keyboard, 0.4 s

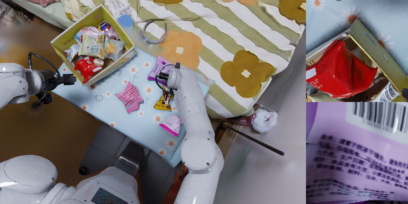R 100 1019 167, -6 98 19, 23 -17 96, 38. L -350 783 131, 13 97 23, -99 13 2, 78. Camera 1039, 0 100 5, 100 0 0

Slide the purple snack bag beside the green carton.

R> a45 r1 w11 i1 j2 x1
